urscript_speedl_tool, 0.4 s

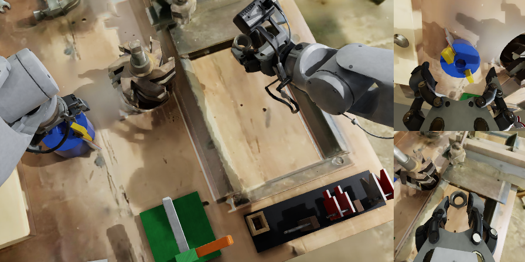R 94 665 410, -57 56 60, 72 0 69, 43. L -282 720 255, -10 99 13, 78 0 63, 119. Camera 798, 0 95 32, 100 0 0

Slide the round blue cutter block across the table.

speedl(in_tool([-0.100, -0.001, 0.068, 0.00, 0.00, 0.00]), a=5) # right
rq_move(255) # right
speedl(in_tool([-0.009, -0.001, 0.060, 0.00, 0.00, 0.00]), a=5) # left
rq_move(1) # left
